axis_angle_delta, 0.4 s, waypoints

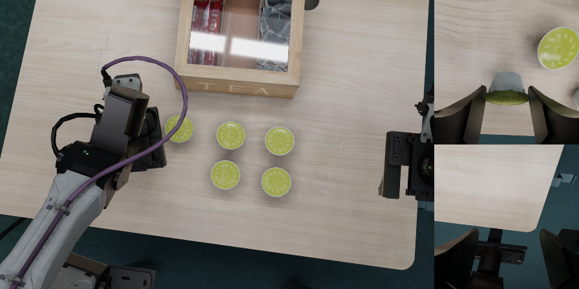R 231 -274 128, 15 10 -98, 7 -99 -9, 77. L 246 178 59, 42 -2 -91, 21 -97 12, 53. Camera 98 21 950, 20 3 -98, 14 -99 0

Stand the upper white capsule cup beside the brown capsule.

right position: 0.8 -0.1 1.4; rotation: -0.20 -0.93 0.30 3.7; gripper: 7.7
left position: -2.1 -4.3 0.5; rotation: -0.12 0.88 0.45 22.1; gripper: 1.2
